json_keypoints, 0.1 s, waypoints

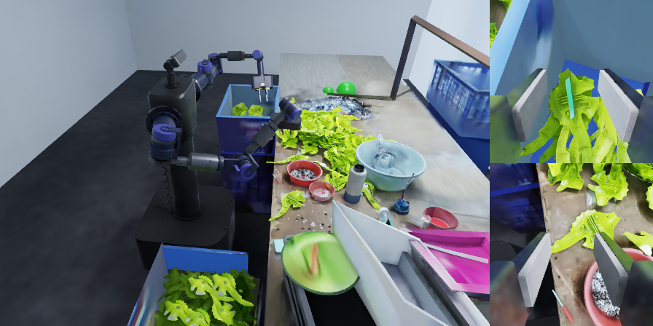R 560 57 248, 10 56 -82, 98 -18 0, 34. L 394 649 184, 15 -48 -87, -95 -30 0, 41. Camera 494 -1560 1135, -9 82 -56, 99 11 0
{"right": {"points": [547.8, -10.5, 346.5, 533.7, 61.5, 247.8, 586.8, 51.7, 247.8]}, "left": {"points": [376.4, 706.4, 287.4, 365.5, 639.8, 183.6, 423.4, 658.0, 183.6]}}

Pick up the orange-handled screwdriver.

{"right": {"points": [690.6, -153.4, 253.4, 690.8, -70.9, 162.2, 742.0, -88.8, 162.2]}, "left": {"points": [375.0, 708.5, 284.5, 363.8, 642.9, 180.2, 421.1, 661.3, 179.9]}}
